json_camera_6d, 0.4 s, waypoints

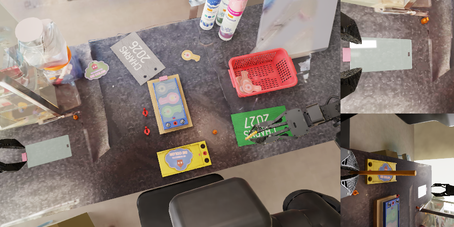R 258 76 815, -85 34 41, -25 -93 25, 6. L -500 142 867, 41 12 91, 25 94 -23, 45. Camera 931, 0 -26 -97
{"right": {"position": [0.258, 0.076, 0.815], "rotation": [-0.467, -0.113, -0.877, -0.252, -0.933, 0.255], "gripper": 0.006}, "left": {"position": [-0.500, 0.142, 0.867], "rotation": [0.879, -0.324, -0.351, 0.252, 0.939, -0.235], "gripper": 0.045}}

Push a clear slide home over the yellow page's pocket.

{"right": {"position": [0.258, 0.076, 0.816], "rotation": [-0.467, -0.115, -0.877, -0.252, -0.933, 0.257], "gripper": 0.000}, "left": {"position": [-0.528, 0.147, 0.873], "rotation": [0.879, -0.338, -0.337, 0.264, 0.933, -0.246], "gripper": 0.044}}
